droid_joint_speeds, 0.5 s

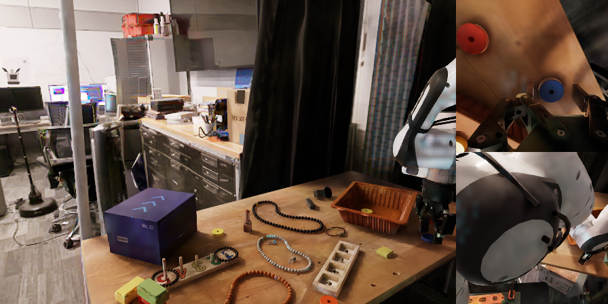R joints -35 17 -21 -131 12 146 -110, 290 -446 15, 0 0 -100, -69 73 0, 55. Camera 128 478 466, 70 -67 -25, -69 -72 -3

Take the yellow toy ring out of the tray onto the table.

[0.04, -0.25, -0.05, 0.06, -0.19, -0.28, 0.15, 0.34]
